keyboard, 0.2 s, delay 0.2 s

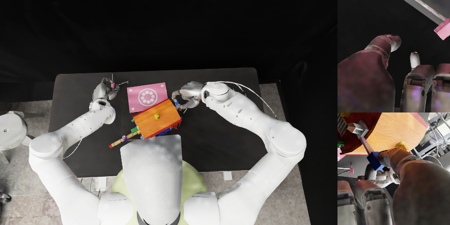R 51 1011 401, -49 84 -23, 46 2 -89, 11, tips -37 -84 195, -35 -100 194, -20 -74 103, 1 -77 96, 20 -84 87. L -275 1108 551, 45 61 65, -83 2 56, 26, tips -45 75 198, -42 109 198, -20 74 102, 0 76 96, 18 82 86. Camera 1217, 1 94 33, 100 -1 0

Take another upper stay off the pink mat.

R> x11 L> a5 f4 q1 l1 z2
